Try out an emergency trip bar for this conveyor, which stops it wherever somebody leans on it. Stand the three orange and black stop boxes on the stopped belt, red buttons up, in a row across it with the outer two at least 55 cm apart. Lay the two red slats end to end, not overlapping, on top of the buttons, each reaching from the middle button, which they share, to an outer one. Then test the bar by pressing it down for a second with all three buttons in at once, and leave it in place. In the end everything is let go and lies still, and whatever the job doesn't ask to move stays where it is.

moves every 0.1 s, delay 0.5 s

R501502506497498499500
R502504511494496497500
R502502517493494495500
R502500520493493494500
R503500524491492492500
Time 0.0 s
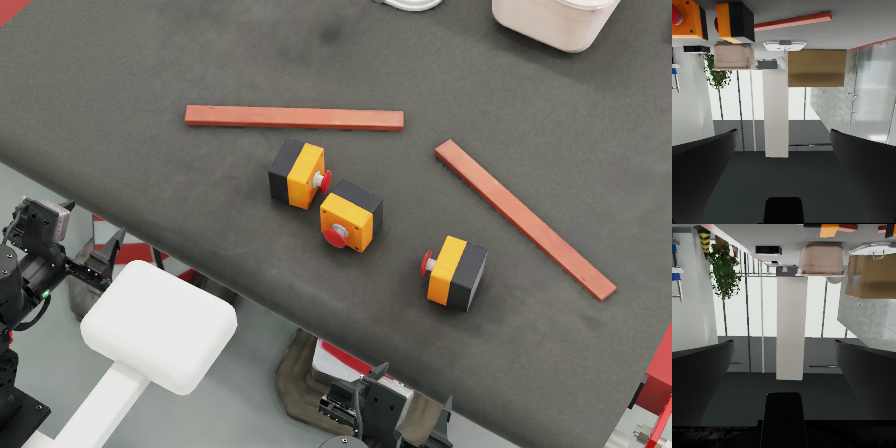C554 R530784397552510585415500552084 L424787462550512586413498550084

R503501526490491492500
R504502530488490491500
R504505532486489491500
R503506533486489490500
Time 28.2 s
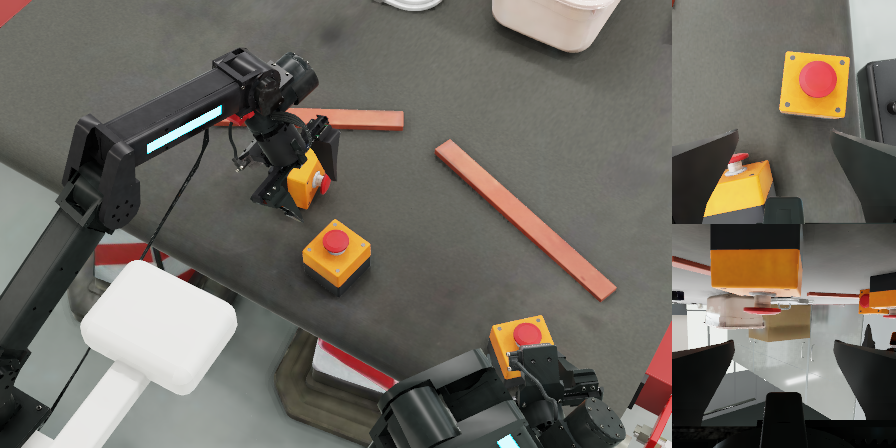C554 R567810422492529595400502491083 L495813491541590484445510417083

L491497516504494502500
L493498513504495502500
L493499514504495502500
L494498513504496501500
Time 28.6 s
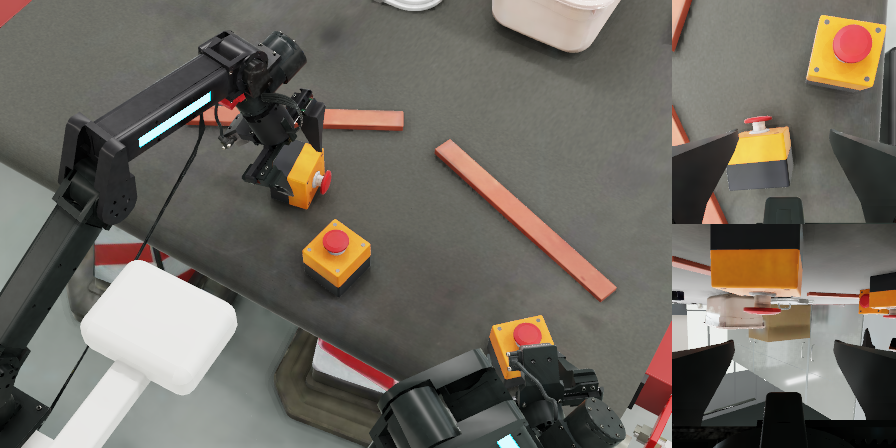C554 R567810422492529595400502491083 L490810501538593496453516413083

L494498513504496501500
L495499513504495501500
L496499511504496501500
L497499510504496501500
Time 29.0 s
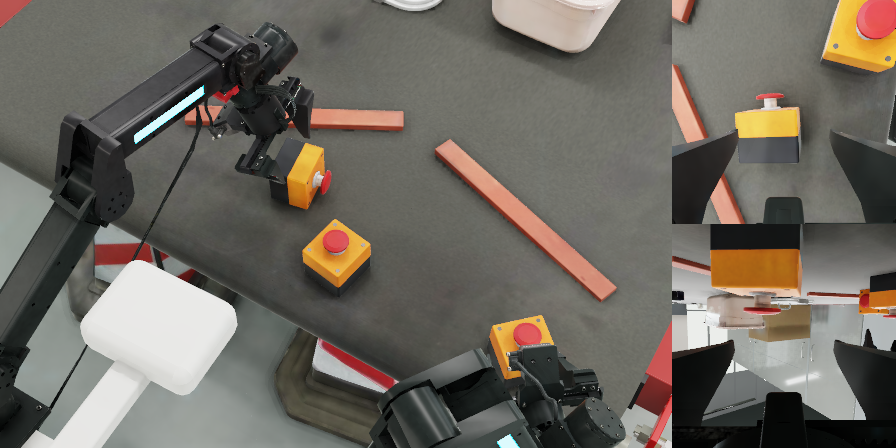C554 R567810422492529595400502491083 L487810506535594502458518411083

L496501510504496501500
L496500510504496501500
L497500510504496501500
L498501509505496501500
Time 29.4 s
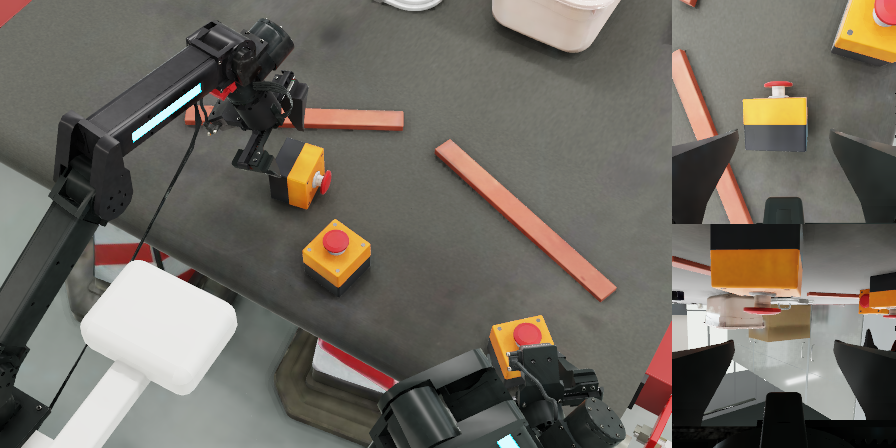C554 R567810422492529595400502491083 L485810509534594506461520410083

L499502507504496501500
L500498506503497500500
L501496504503499500500
L500496504
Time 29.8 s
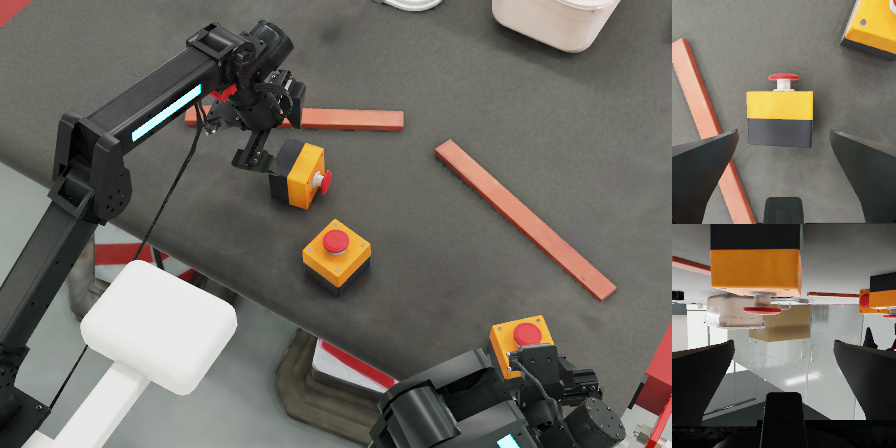C554 R567810422492529595400502491083 L485811511532594509464521409083

L500496504
L500496504
L500497503
L500498501
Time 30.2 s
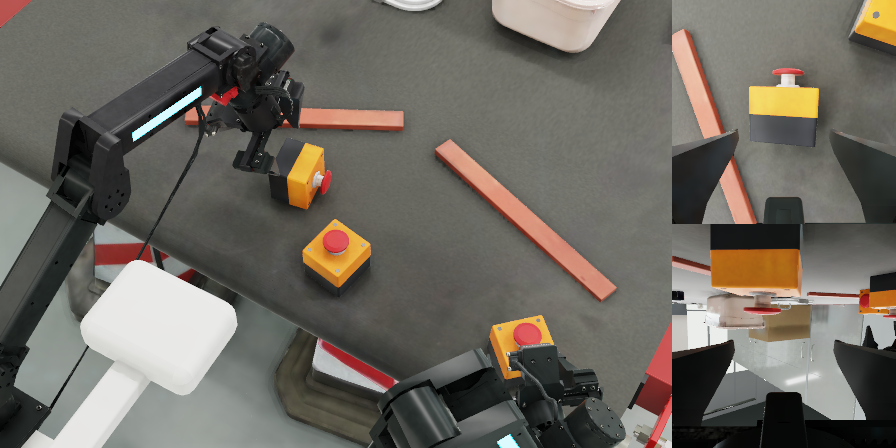C554 R567810422492529595400502491083 L484813512531595511466522409083

hold
hold
hold
hold
